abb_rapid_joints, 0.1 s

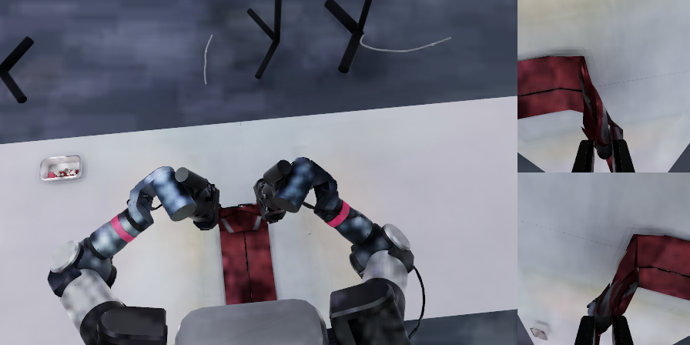R joints -50 -32 26 -111 -49 95 43, 350 -50 191, 12 34 -93, -96 -19 -19, 11. L joints -57 48 -38 -111 63 84 -53, 345 80 191, 7 -32 -94, 99 -12 12, 12. Camera 1 -30 1305, 37 -2 -93, -10 -100 -2
T_ROB_R: MoveAbsJ [-50.3,-32.0,26.2,-111.0,-49.1,94.6,42.5], vmax, fine, tool0;
T_ROB_R: g_MoveTo 11.0;
T_ROB_L: MoveAbsJ [-57.0,48.0,-37.7,-111.2,63.1,84.2,-53.0], vmax, fine, tool0;
T_ROB_L: g_MoveTo 11.8;

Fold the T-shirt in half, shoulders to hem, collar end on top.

T_ROB_R: MoveAbsJ [-45.8,-32.2,25.8,-126.6,-48.3,103.1,55.6], vmax, fine, tool0;
T_ROB_R: g_MoveTo 7.1;
T_ROB_L: MoveAbsJ [-53.3,50.6,-36.6,-127.5,61.4,89.3,-68.1], vmax, fine, tool0;
T_ROB_L: g_MoveTo 7.9;
